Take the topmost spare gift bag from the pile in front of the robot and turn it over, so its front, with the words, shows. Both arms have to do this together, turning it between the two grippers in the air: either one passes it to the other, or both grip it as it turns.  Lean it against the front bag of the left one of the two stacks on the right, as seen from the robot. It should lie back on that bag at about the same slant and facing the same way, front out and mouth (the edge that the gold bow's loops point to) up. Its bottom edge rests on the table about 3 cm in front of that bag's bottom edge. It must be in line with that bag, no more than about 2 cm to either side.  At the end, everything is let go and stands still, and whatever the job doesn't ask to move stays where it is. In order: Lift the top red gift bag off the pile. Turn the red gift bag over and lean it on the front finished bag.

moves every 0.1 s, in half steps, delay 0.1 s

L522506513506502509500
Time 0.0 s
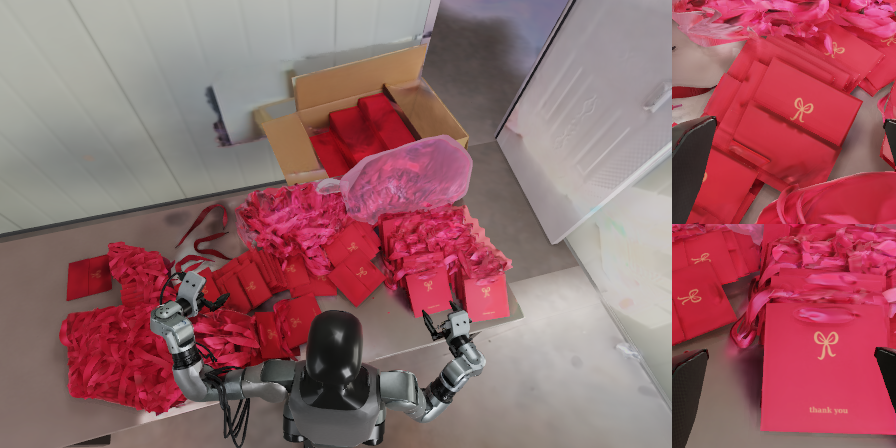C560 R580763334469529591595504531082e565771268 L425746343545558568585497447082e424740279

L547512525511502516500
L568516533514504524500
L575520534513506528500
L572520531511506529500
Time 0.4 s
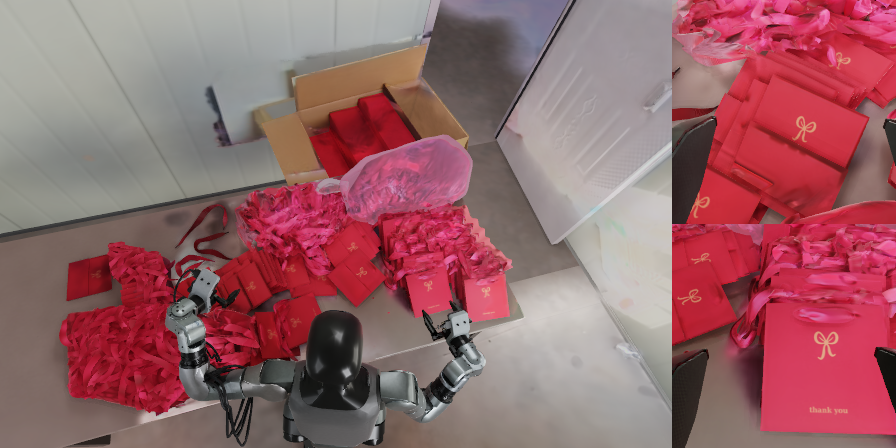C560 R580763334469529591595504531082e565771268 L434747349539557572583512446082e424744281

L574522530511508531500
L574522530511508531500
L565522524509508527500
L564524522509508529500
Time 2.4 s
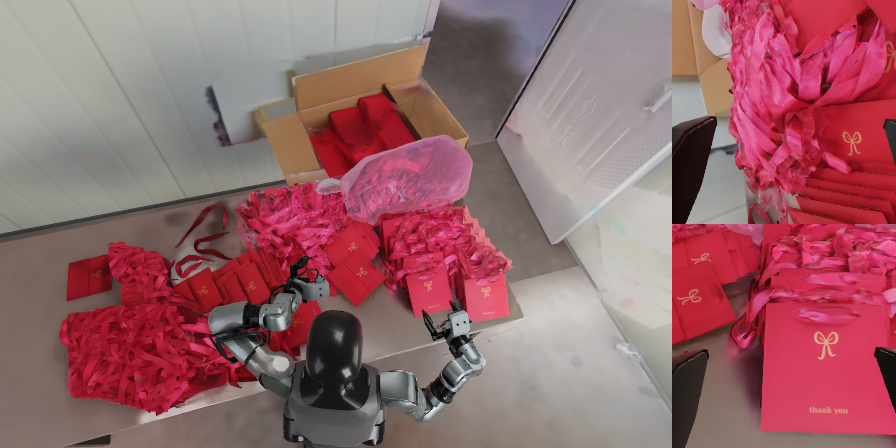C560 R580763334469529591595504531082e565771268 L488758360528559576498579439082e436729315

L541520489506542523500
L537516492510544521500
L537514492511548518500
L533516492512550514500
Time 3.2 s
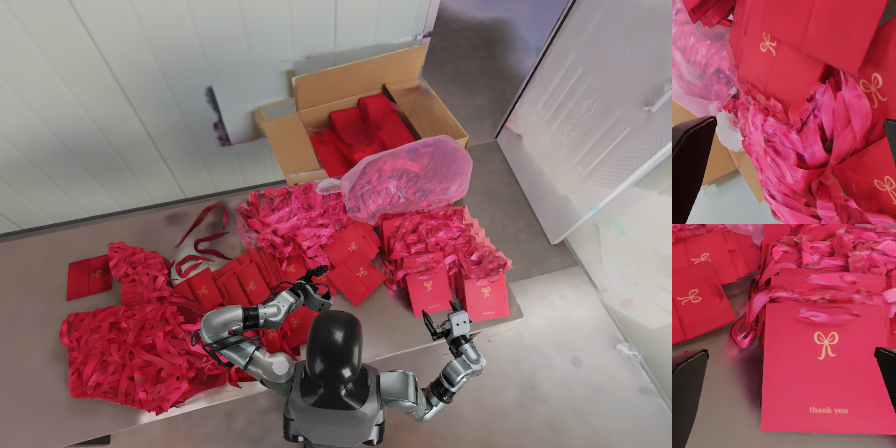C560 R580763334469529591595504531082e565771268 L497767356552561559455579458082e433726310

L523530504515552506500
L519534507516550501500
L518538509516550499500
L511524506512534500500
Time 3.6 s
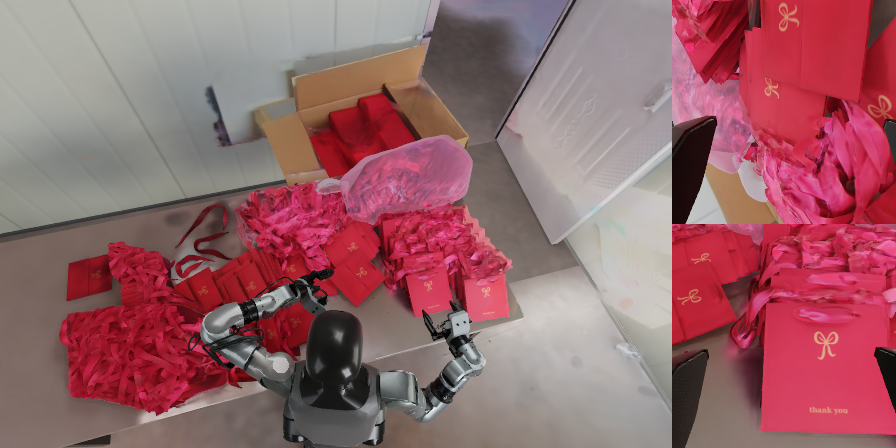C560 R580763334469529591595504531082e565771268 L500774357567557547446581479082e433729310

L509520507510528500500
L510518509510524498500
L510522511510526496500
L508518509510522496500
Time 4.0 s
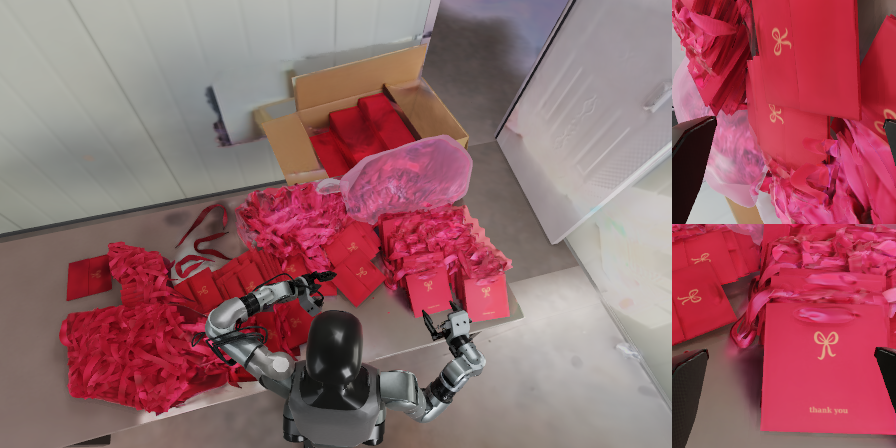C560 R580763334469529591595504531082e565771268 L501778359574554539444583492082e435731313

L505508505508514499500
L505504505506512499500
L507504507506512497500
L508510509506514497500e510518511
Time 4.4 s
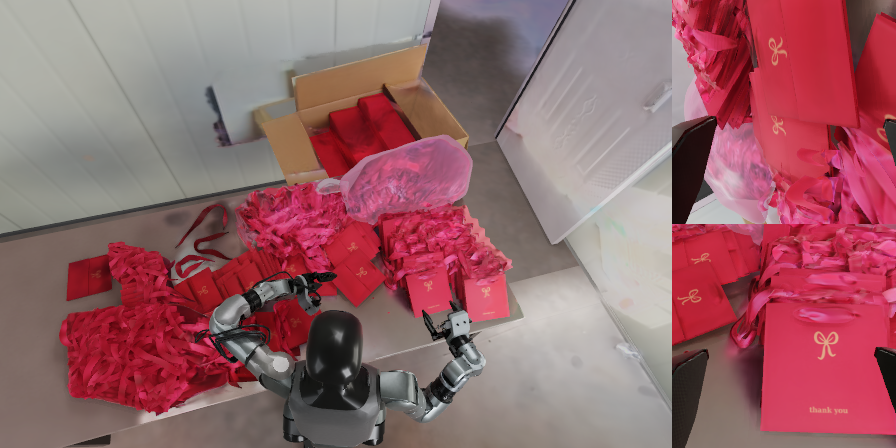C560 R580763334469529591595504531082e565771268 L502781359578552535445583498082e436733315

L505510507506512497500e510518511
L506500511508512497500
L508490509508508497500
L507492505506504499500
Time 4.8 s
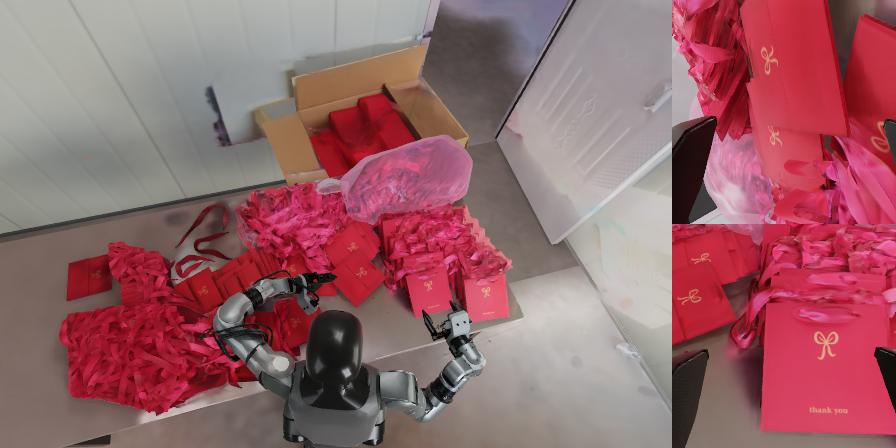C560 R580763334469529591595504531082e565771268 L502784360580551531445584503082e438735317

L507488503
L505490503
L505490505
L505490505
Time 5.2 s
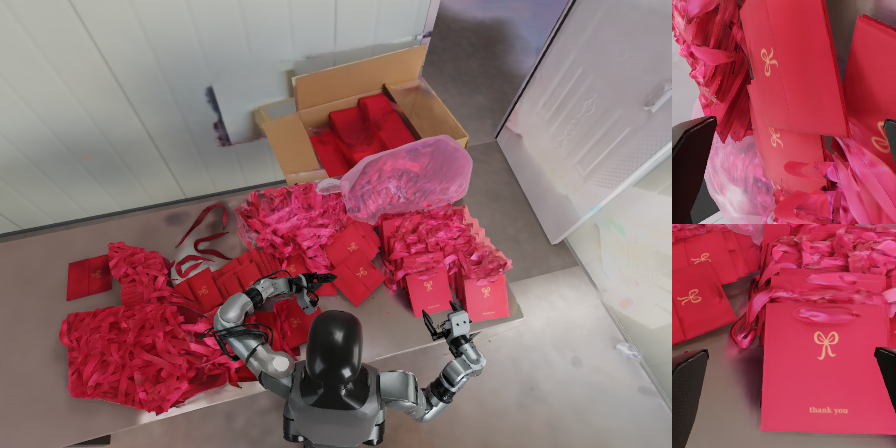C560 R580763334469529591595504531082e565771268 L502784360580551531445584504082e438736317

L505490505
L505492503
L502496502
hold
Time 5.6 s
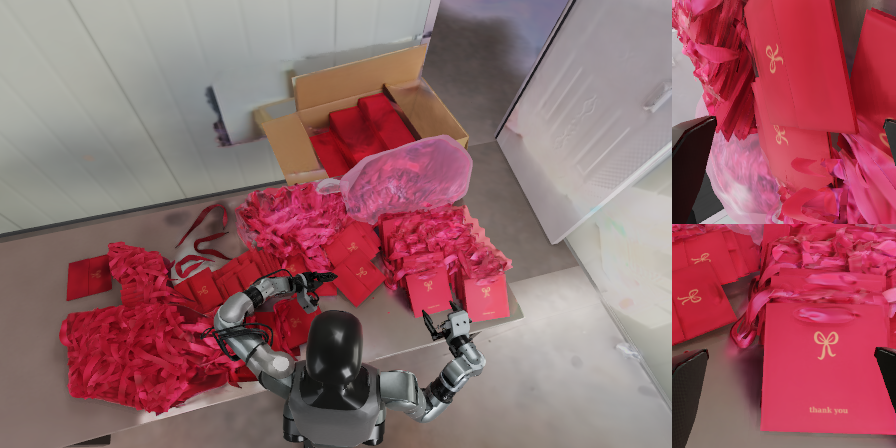C560 R580763334469529591595504531082e565771268 L502783361580550532446584505082e438736317

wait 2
L513508504
L524516508500502498500
L531518515501500494500
Re509492482 L526518520503498491500
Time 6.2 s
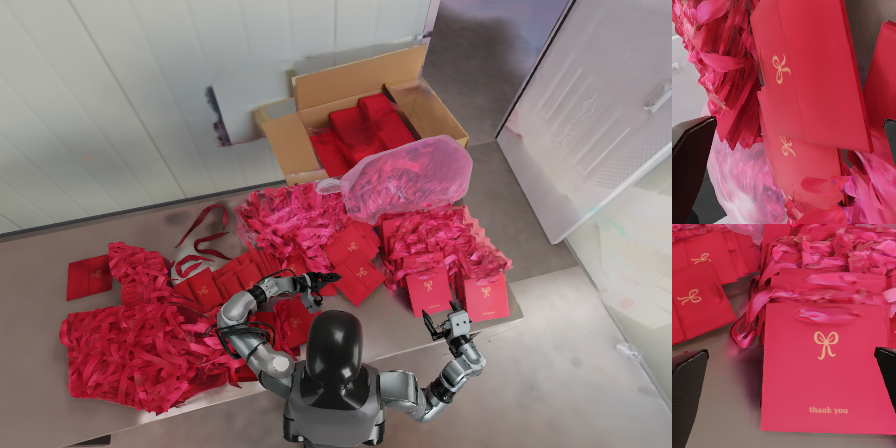C560 R580763334469529591595504531082e565771267 L507784361582549530447585506082e440737319

Re511490478 L527512516504498487500
R496498501 L525506518506496485500
R498496502 L518502513504496485500
L512500512504496487500
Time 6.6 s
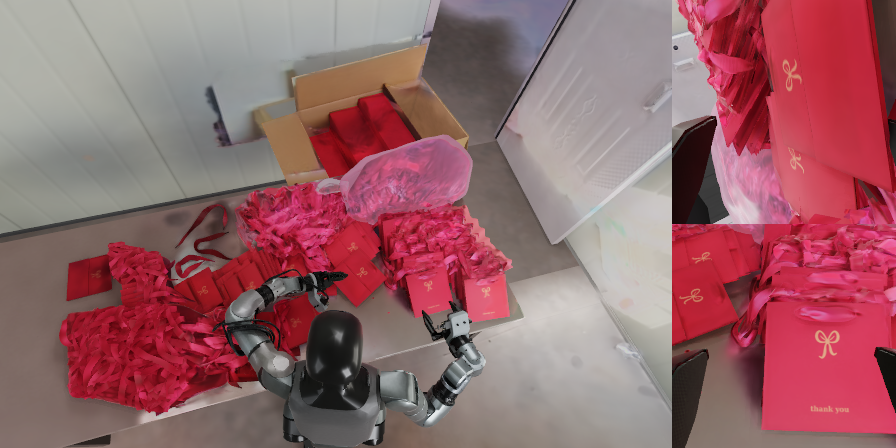C560 R579763334469529591595504532082e566770265 L513785363586541531455589508082e444741321

L503496508503498493460
L501496504502498498460
Re508492485 L498492500500498500460
Re508492485 L496486503500498500460
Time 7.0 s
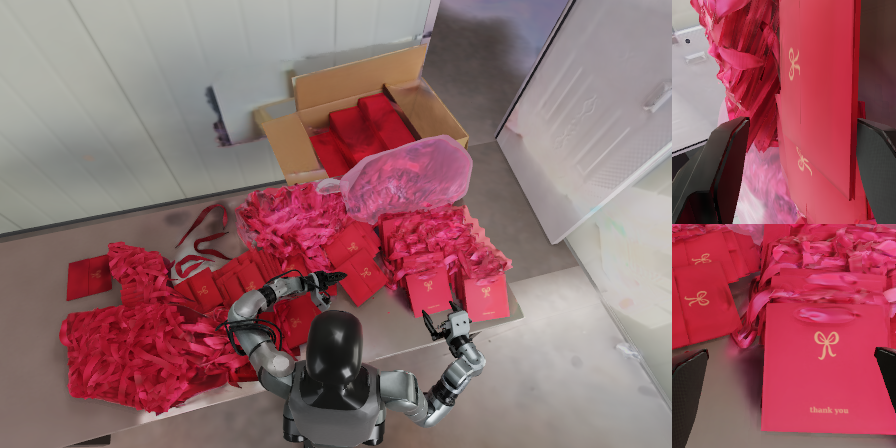C560 R580763334470529591595504531082e566770265 L513785364586538533457590508037e444742322

L498482500500500498464
L498480502500500498481
L500478500
L500474498
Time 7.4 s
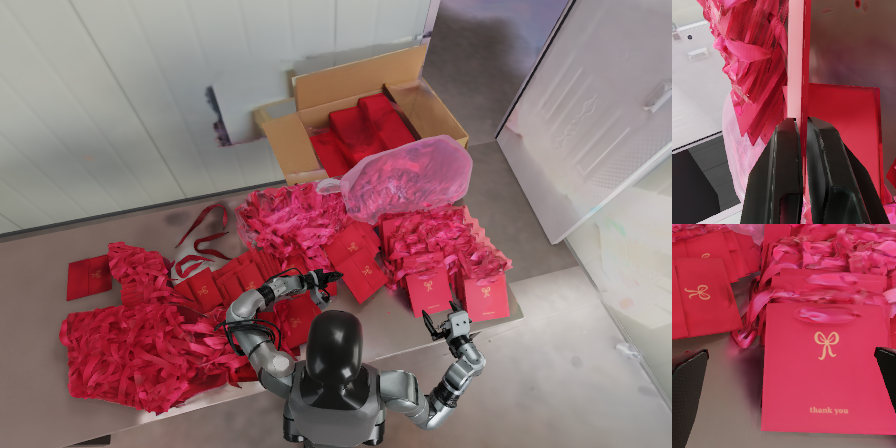C560 R579763334469529591595504531082e567769264 L513782365586538534457590509004e443740321

L499468496
L501464496
L507456503507502491498
L510450509516502485498
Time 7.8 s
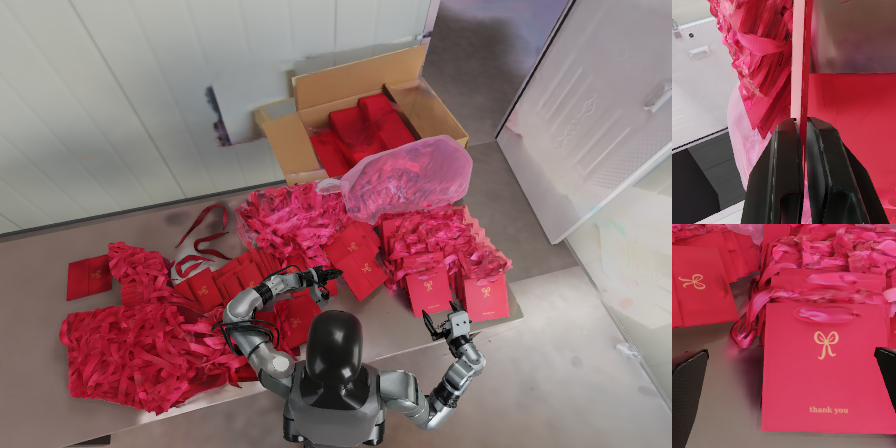C560 R579763334469529591595504531082e567769263 L513776365586537534458590510004e442738321

L513438516524502476498
L514430522532502472498
L514424526533502468498e504516501
L514426524533502466498e507520503
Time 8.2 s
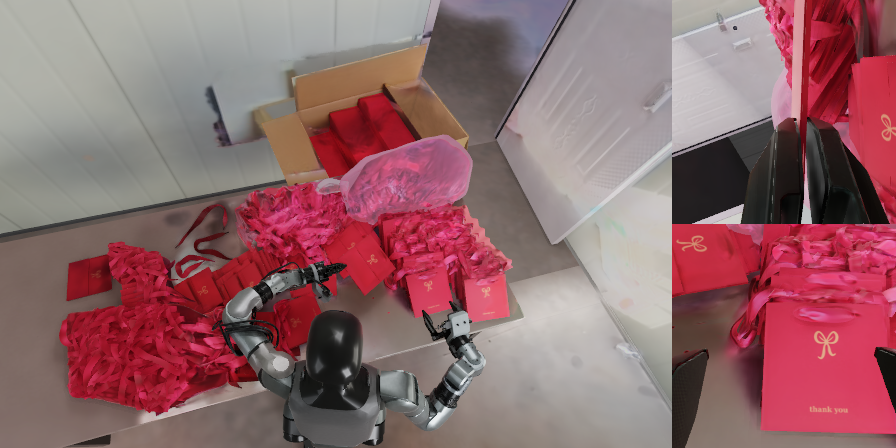C560 R580763334469529591595504531082e567769264 L516765367592517536473593525004e443738321

R498486502505498505500 L510424525533500464498
R494474503508494511500 L512424522533502464498
R490454504515490518500e514492510 L509430519528500463498
R488446502518488521500e516492512 L507432517526500463498
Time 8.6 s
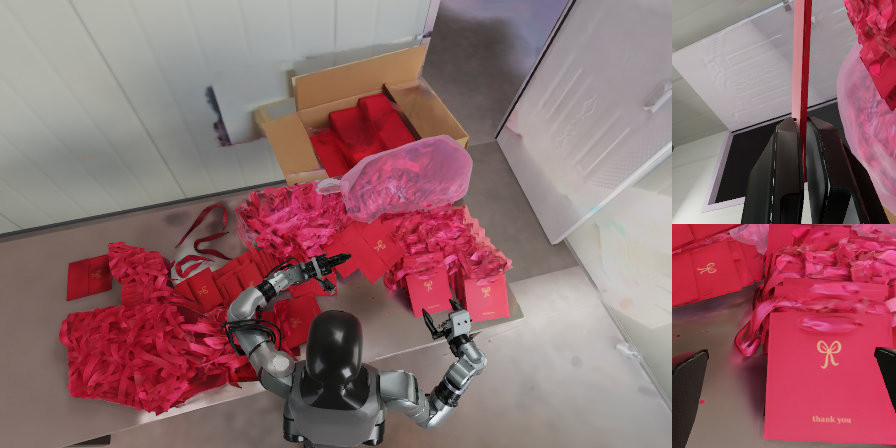C560 R579759335465524591594507534082e568768265 L519752371593490535494590542004e445741323

R485438505520486525492 L507432515524498462498
R483438507521486527492 L508434513524500460498
R479438508521486527491 L508438509521498458498
R477440508521486527495 L507442507521498458498
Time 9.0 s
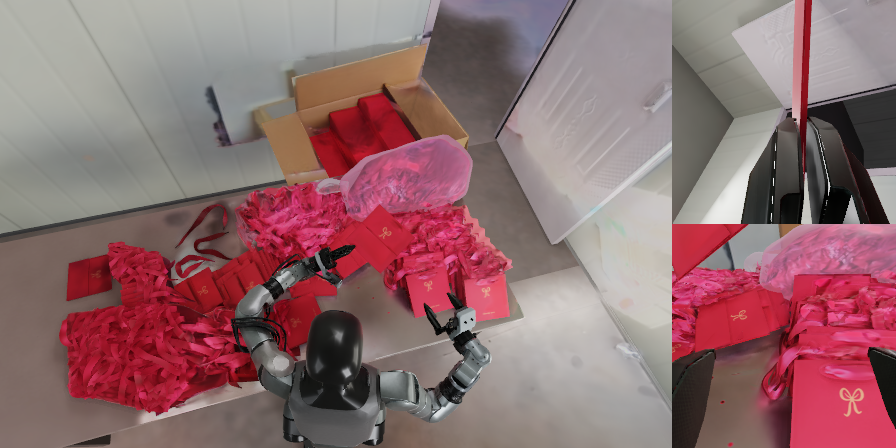C560 R575749336455506589589515543072e570768269 L522740373588463531516583554004e451744325

R473442509520486525493 L503442506519496458498
R471444511520486525495 L503446504517496459498
R467446511518486525493 L502450500515494457498
R466446514519484527495 L503452495513494455498
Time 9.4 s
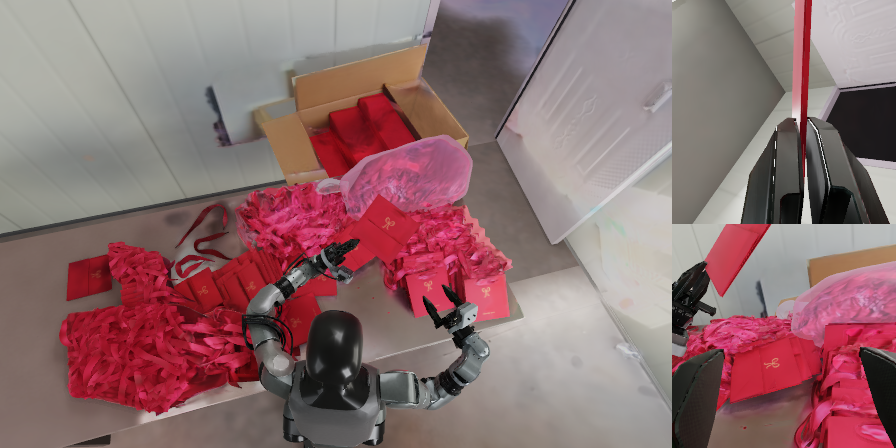C560 R570738339448487585582522553064e569768277 L525730372575439526535570562004e458748327

R462446514518484525493 L499454496511490454498
R458446515520484525495 L499456494511488454498
R454448518520484525494 L500462490509488456498
R450450518520484523500 L500466488507486456498
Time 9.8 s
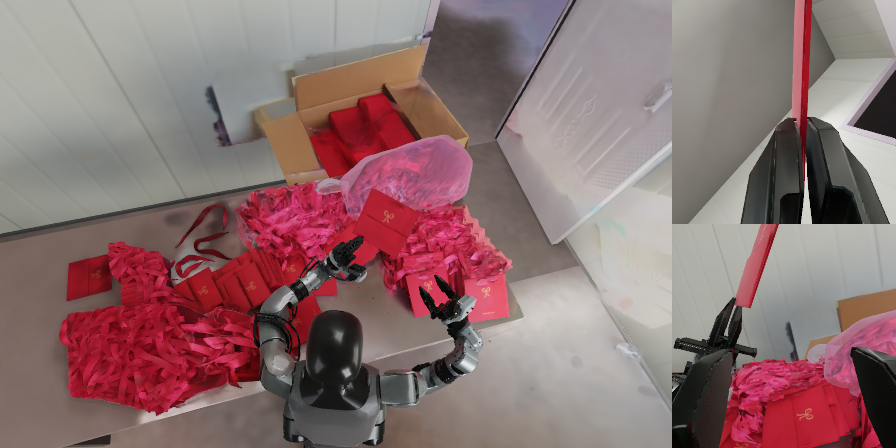C560 R564729342445468577573526563056e566769287 L526722370553419525550554568004e467752327

R447450521518484523493 L499470484505484457498e555528487
R444454519518484521495 L499474482503484459498
R458468513512486514500e476502524 L496482487504488473498
R462474512510488511495e480502515 L498486486505488479498
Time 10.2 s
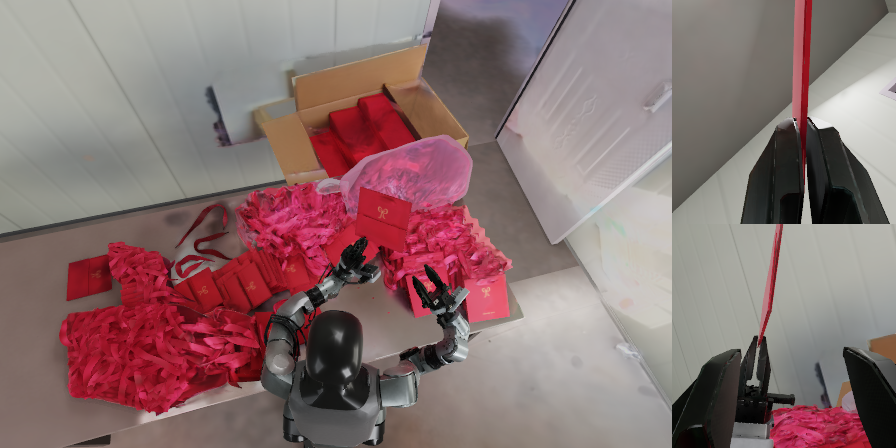C560 R557721346446453570565529570049e560769295 L526717368530408527556540573004e476756325

R462472512511488508495 L502492486503490481498
R460472513512488512500 L505494483503490481498
R465476512510488509500 L504494485501492484498
R473482507507490505500 L502496489502494489498
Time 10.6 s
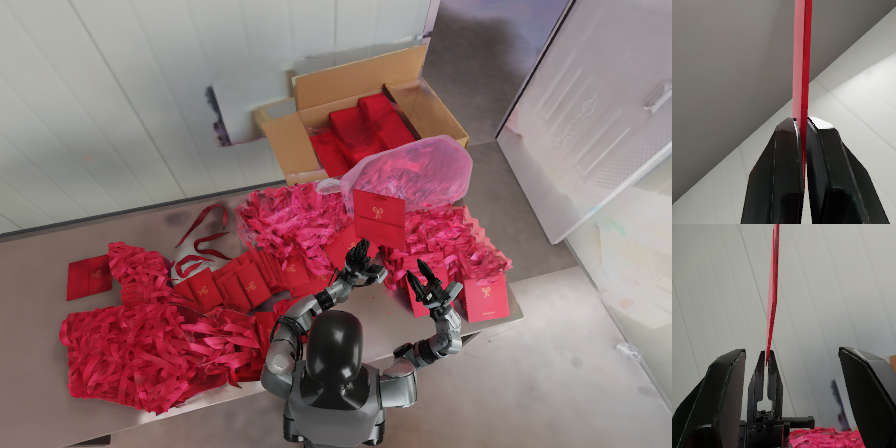C560 R553718348447446565561529574045e556770298 L526715366517405528555533577004e481757324

R474484504507492503500 L502498489501496492498
R475488506507492505500 L506498487501498492498
R473484507507492505500 L506496487503496491498
R475484506507494503500 L506496487503496491498
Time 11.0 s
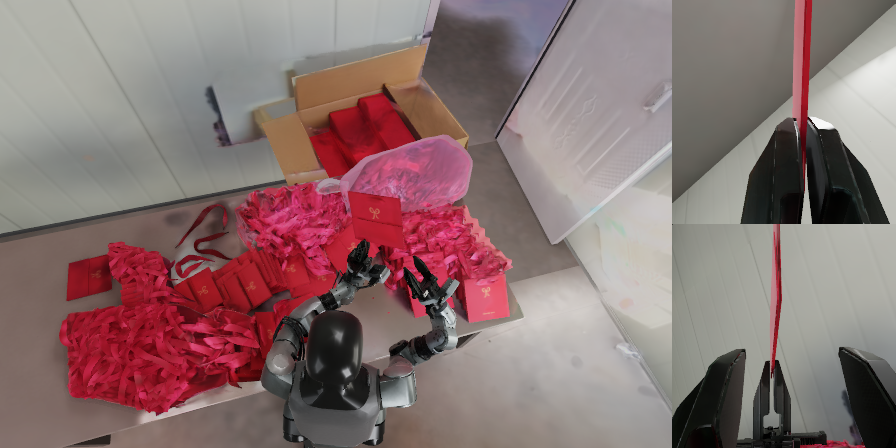C560 R551716349447442562558529576045e554770299 L526715364511405528554529579004e484757323

R475486506507494503500 L504496489501496492498
R474486504506494501500 L506496487501498492498
R478488504504494501500 L507496491
R482490501504494499500 L505498493
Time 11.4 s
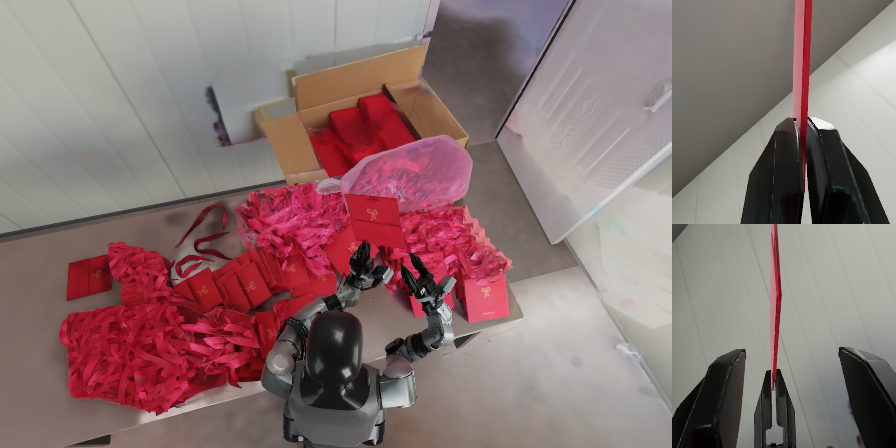C560 R549714350448440561557529577045e552770301 L526714364505404529553527580004e486757322

R484494499504494499500 L505498493e505506495
R486494498504494497500 L507498493
R486494498502494498500 L509498490
R486496500 L507498493
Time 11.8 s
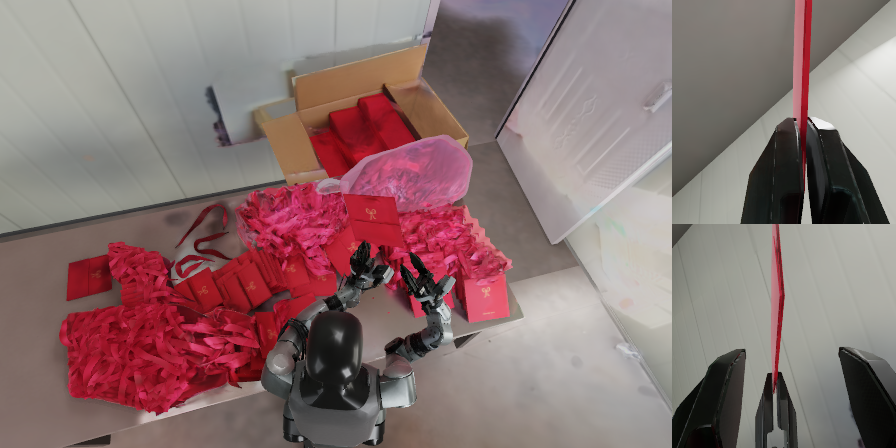C560 R549714350448439560557528578045e551769301 L526714364504404529553527581004e487757321

R488498500 L507500495
R492498499 L505500495
R496498501
hold
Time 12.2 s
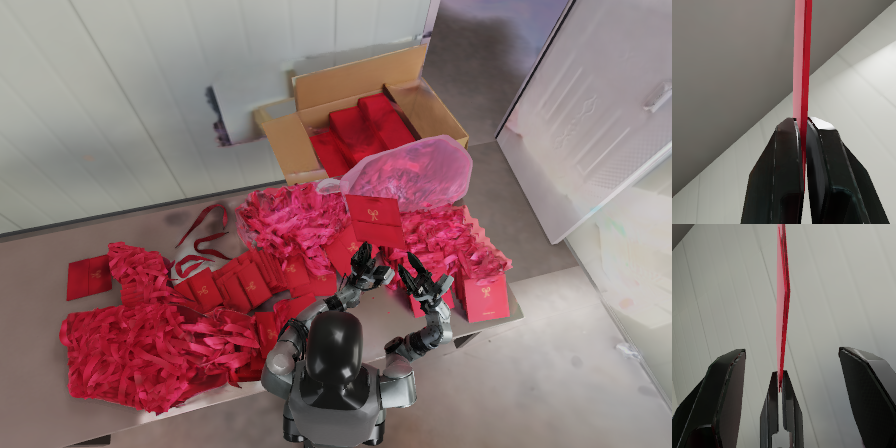C560 R547714350446440559555528579045e551769301 L527714363505404528554526580004e487757321

hold
hold
hold
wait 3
R484480513503502506486
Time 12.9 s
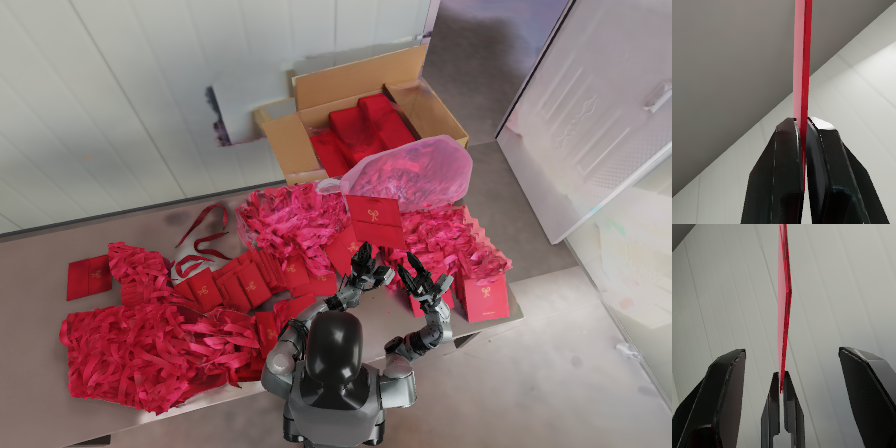C560 R547714350446440559555527579045e550769303 L527714363505404528554527580004e487757321

R468462526508504509486
R462456531507504505482
R470464529502504500489
R481478521500502498486
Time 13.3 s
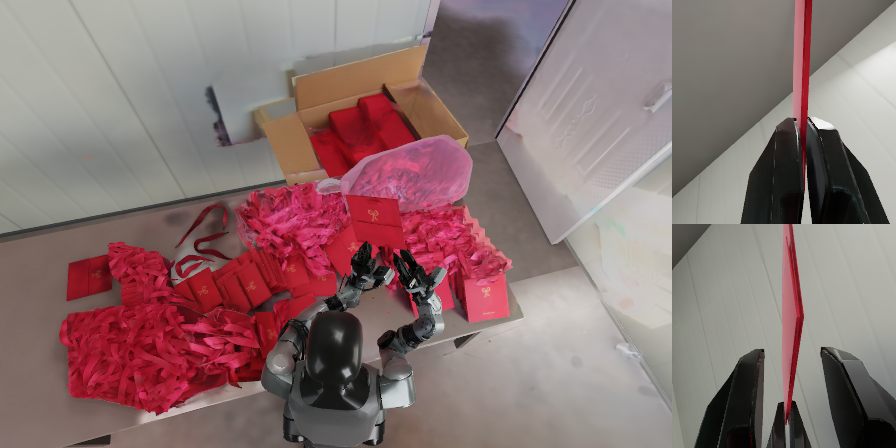C560 R542707354449436557555527579022e546767306 L527714363505404528554527580004e487757321

R488488516498500500491
R493496509500500500483
R496496503500500500487
hold
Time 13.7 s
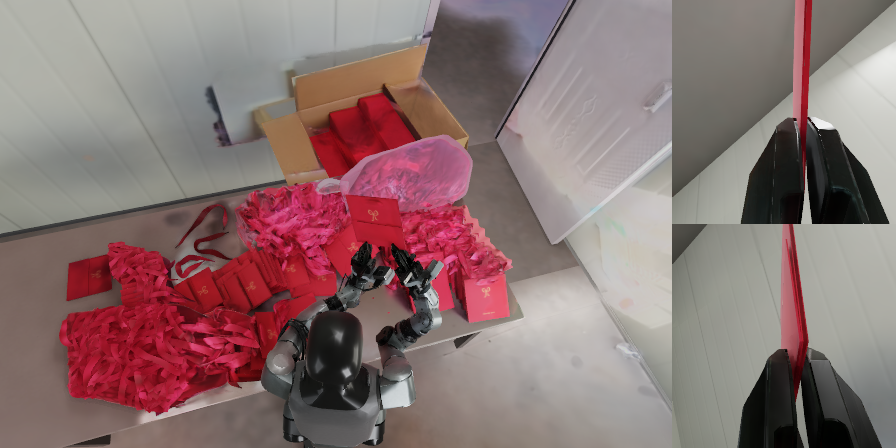C560 R540705356449436558555527579004e546765308 L526714363505404528554527580003e487757321

hold
hold
L500500500500500500523
L500500500500500500523
L500500500500500500516
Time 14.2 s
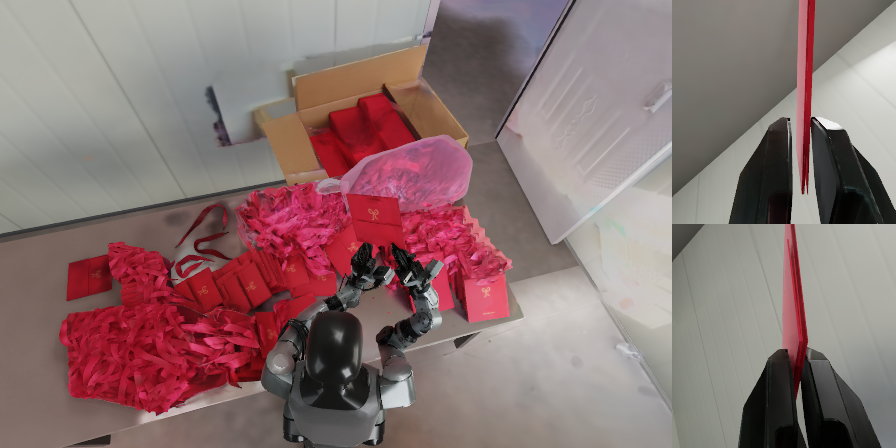C560 R540706357449437559555528578004e546765308 L526714363505404528554527580023e487757321

hold
hold
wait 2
L483514507498494502510
L466530514494488503510
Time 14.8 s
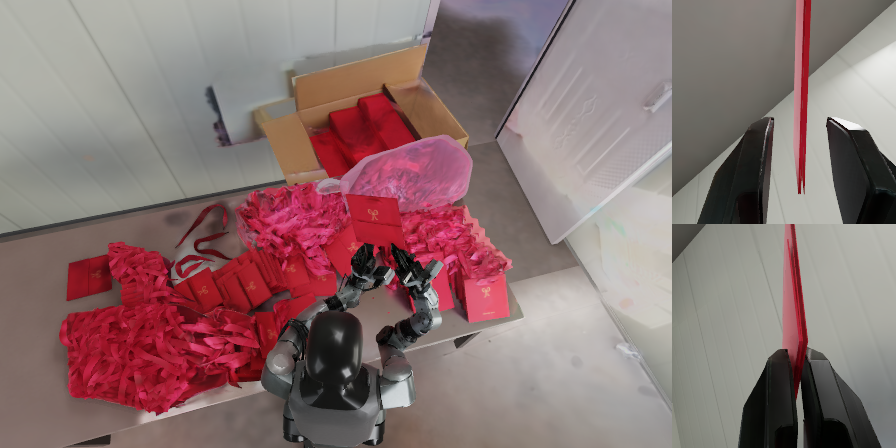C560 R540705357449437558555528579004e546765308 L526715363505404529554527580030e486759321

R504504501499504496498 L451544520490482504506
R509510503498508490498 L445548523488478504500
R511512504498510488498 L451540520490480504500e479530483
R520522509494514479498 L449538525488474504500e483528483
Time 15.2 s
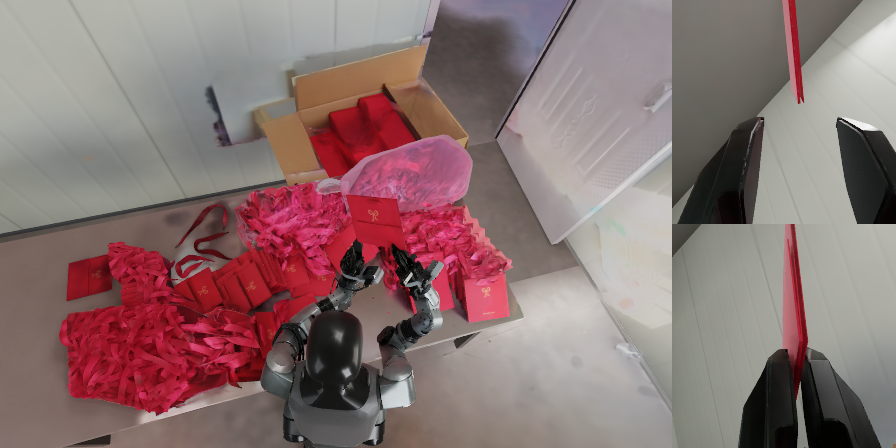C560 R541706356448439559558525577004e548765308 L517724367504407536543534584035e481763319

R526530510493520473498 L444538530485468505500
R522526511492516477498 L459524521488476504500
R522530511492518477498 L470514517490478504500
R526532510493520471498 L477508518490478504500
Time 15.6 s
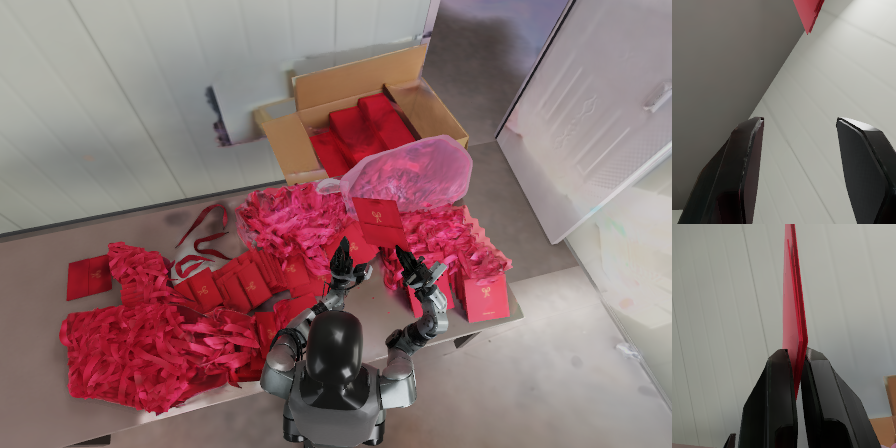C560 R544710357445448566568519571004e554765305 L510729371501410543530541586035e479766317

R534540509492524463498 L486506512492484501500
R534538507493524461498 L491504508494492501500
R536540506491524461498 L496504503
R537540506493524461498
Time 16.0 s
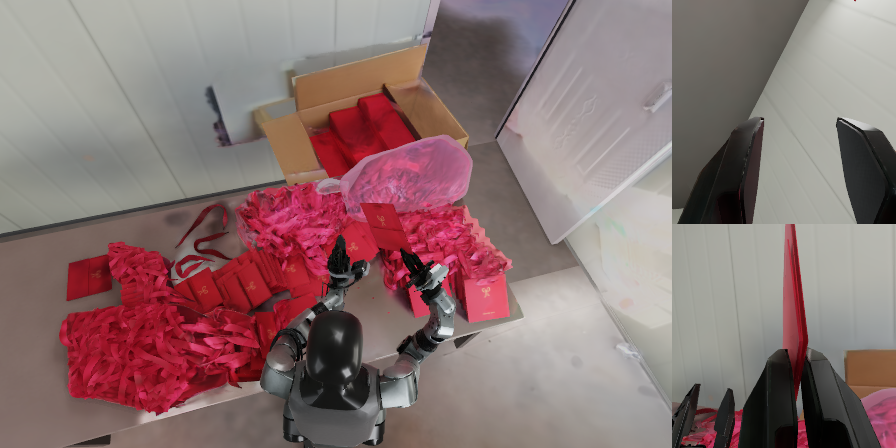C560 R549717358444465575579505561004e562765300 L508730373498412547524545586035e479766317

R539542504493522461498
R539540502495522460498
R540540499495522460498
R542540499495522460498
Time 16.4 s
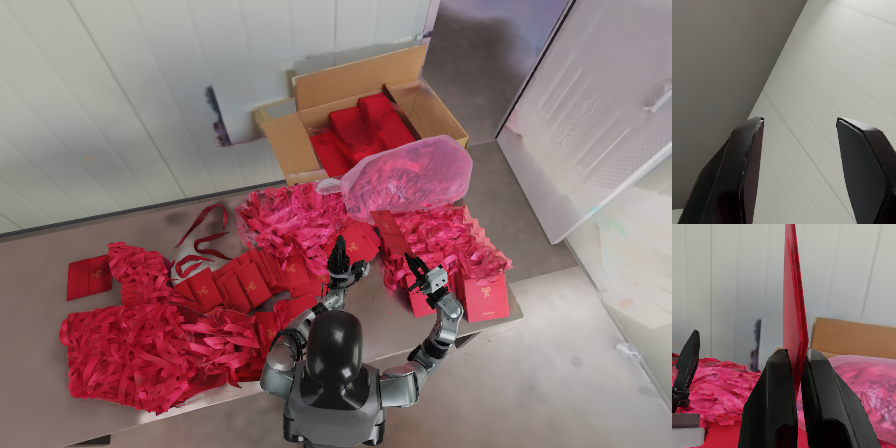C560 R554724358445482581583487554004e568765294 L508730373498412547524545586035e479767316

R542540495497522458498
R541540493499522458498
R541540491501522455498
R543538491501520455498
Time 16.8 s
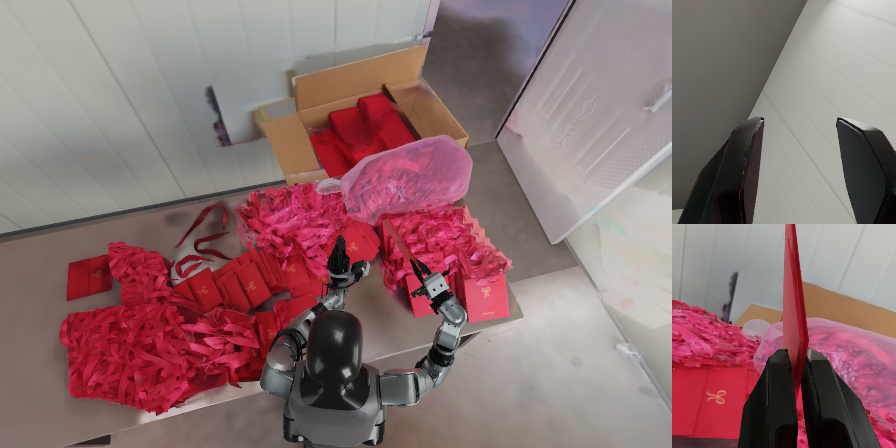C560 R559733357450497587583468547004e572765286 L508730373498412547524545586035e479767316

R542538487500520453498
R542538485502518453498
R542538483502518453498
R541538481504518453498
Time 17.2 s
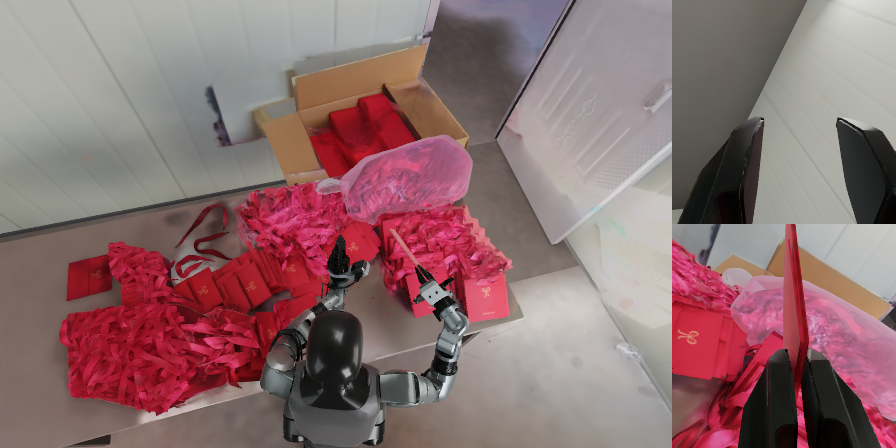C560 R564741354458510590575448541004e573765278 L508730373498412547524545586035e479767316

R541540479504518451498
R541538477506516450498
R540538475508516450498
R542538473510516452498
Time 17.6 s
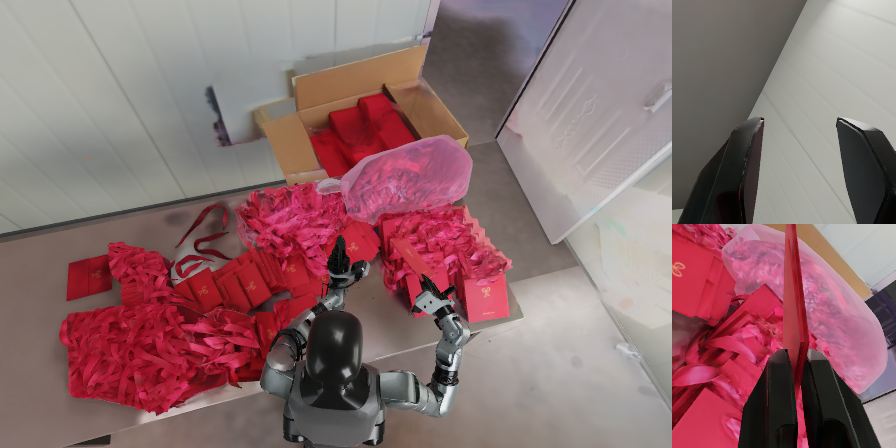C560 R568749350467519593560429536004e572766269 L508730373498412547524545586035e479767316

R542542471510516452498
R541542469510516452498
R539544465512516449498
R539544463512514449498
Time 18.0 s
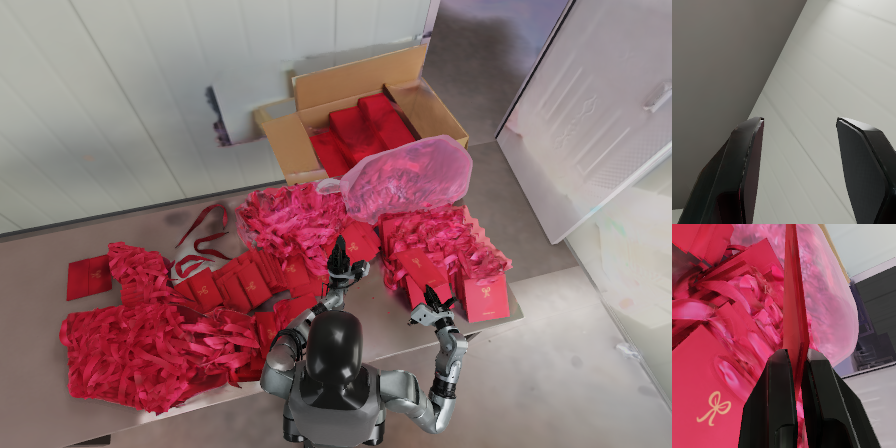C560 R573757345479521596542414528004e568767260 L508730373498412547524545586035e479767316

R536546460512514451498
R536546458513512453498
R529530469509510466498
R528524471507510468498 Le507504493
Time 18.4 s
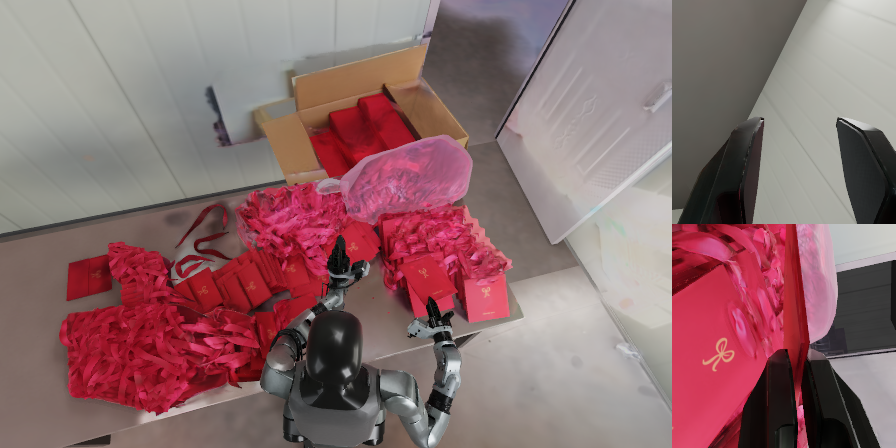C560 R576765339488518598522404520004e562767253 L508730373498412547524545586035e479767316

R527522469510510472498 Le507504493
R529528467508512472498
R528522471506510477498
R524518474505508481498
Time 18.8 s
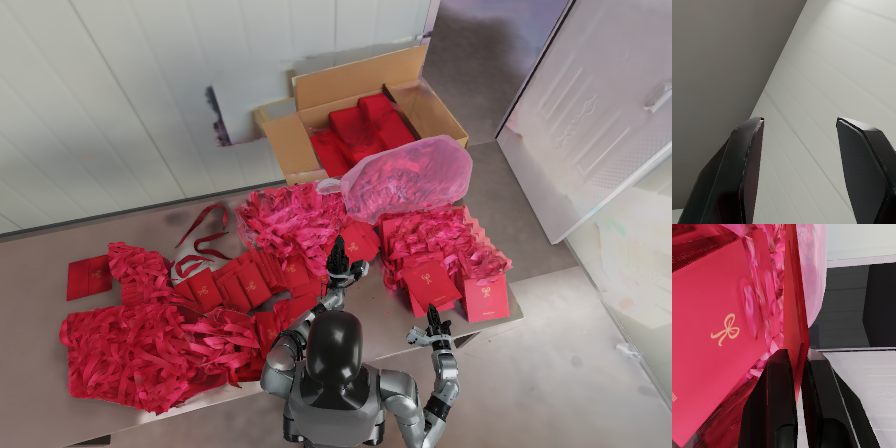C560 R577769336493513599510401513004e559768251 L507730373498412547523545586035e479767316

R524516476503508483498
R522514476502508486498
R523512478502510486498
R522512476502508486498
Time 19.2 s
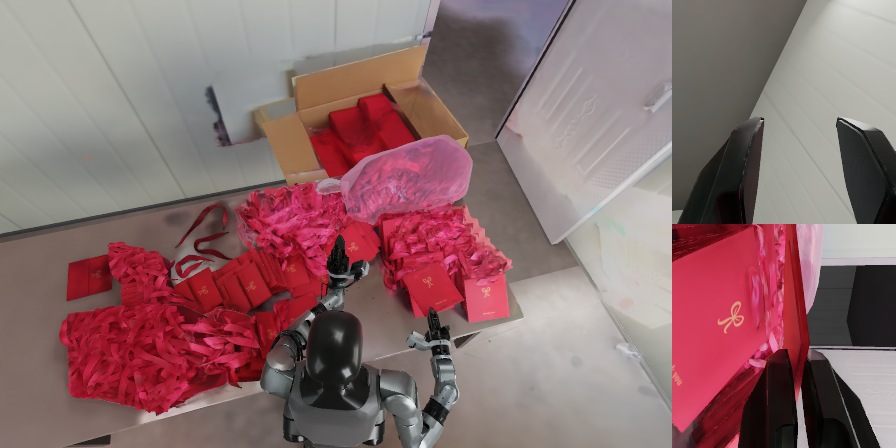C560 R577771334495510599503401510004e557768250 L508730373498412547523545586035e479767316

R524512476502508486498
R523510480500508490498
R520506485499508494498
R518502487497506496498
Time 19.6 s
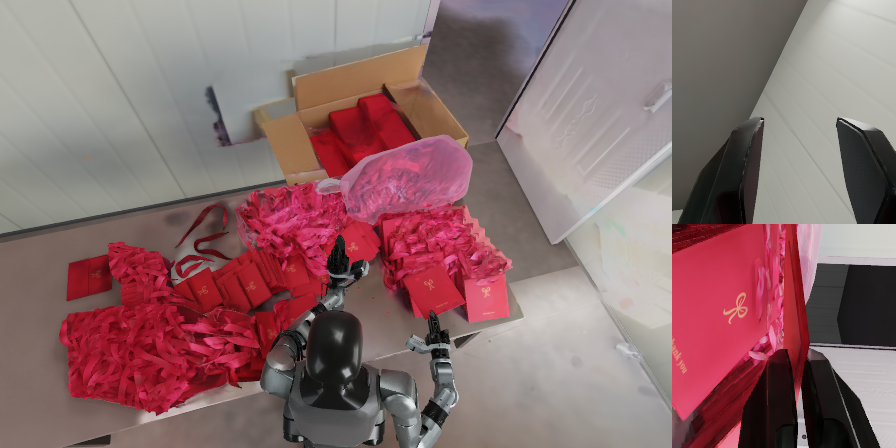C560 R578773333497508600499400508004e555768249 L508730373498412547523545586035e479767316

R518500487497506496498
R518500487497506496498
R518500487497506496498
R514498489
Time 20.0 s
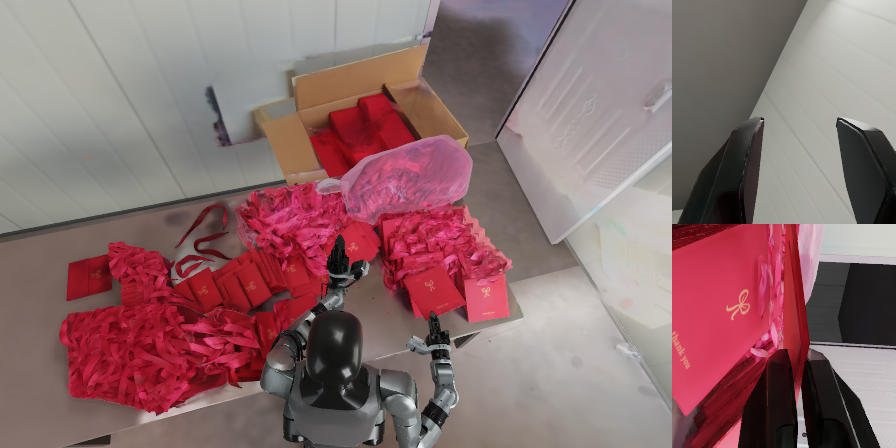C560 R579773332498509600499400509004e555768249 L508730373498412547523545586035e479767316

R509498494
R506498497
hold
hold
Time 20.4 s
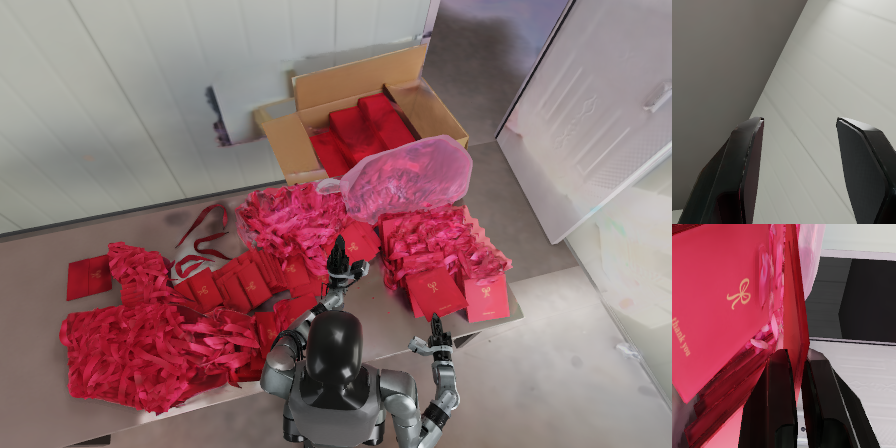C560 R580773331499509600498400509004e555768248 L508730373498412547523545586035e479767316

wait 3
R501518496502506498498
R505536491502510498498
R503542493500508498498
R498538498
R496528503483500495514
